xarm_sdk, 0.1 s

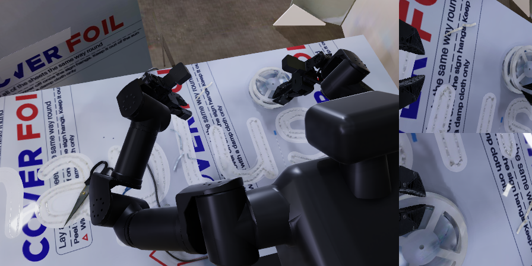R 466 -136 49, 16 44 -89, 95 -31 1, 13. L 461 213 113, 14 -51 -85, -97 -25 -1, 34. Camera -60 288 1009, 42 -10 -90, -23 -97 0
right.set_servo_cartesian([465.5, -136.0, 48.5, 179.1, -27.6, 72.1])
right.set_gripper_position(117)
left.set_servo_cartesian([461.3, 212.5, 113.2, -179.2, -32.1, -76.2])
left.set_gripper_position(304)

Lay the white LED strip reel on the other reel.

right.set_servo_cartesian([462.7, -134.8, 35.7, 179.6, -27.6, 71.9])
right.set_gripper_position(0)
left.set_servo_cartesian([434.8, 280.9, 105.0, -179.1, -32.6, -71.3])
left.set_gripper_position(354)
